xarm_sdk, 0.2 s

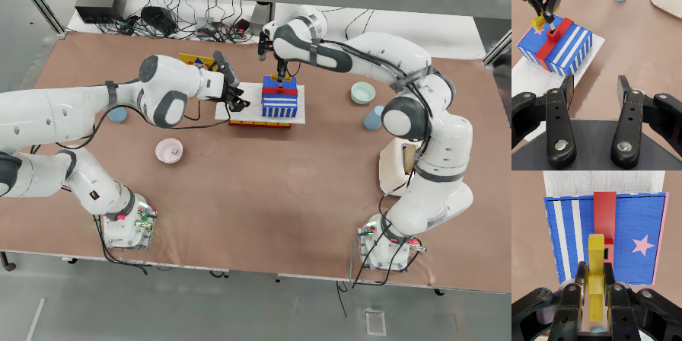R 520 -55 287, -3 -1 -100, 100 2 -3, 16. L 309 72 407, 36 -60 -71, -86 -51 0, 45. Camera -292 -4 1190, 40 2 -92, 8 -100 2
right.set_servo_cartesian([519.6, -55.5, 286.9, -178.5, 0.4, 91.0])
right.set_gripper_position(157)
left.set_servo_cartesian([308.5, 72.2, 406.9, -179.9, -44.7, -59.3])
left.set_gripper_position(452)

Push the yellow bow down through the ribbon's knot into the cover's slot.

right.set_servo_cartesian([526.9, -58.3, 276.8, -179.0, 1.5, 91.9])
right.set_gripper_position(5)
left.set_gripper_position(449)
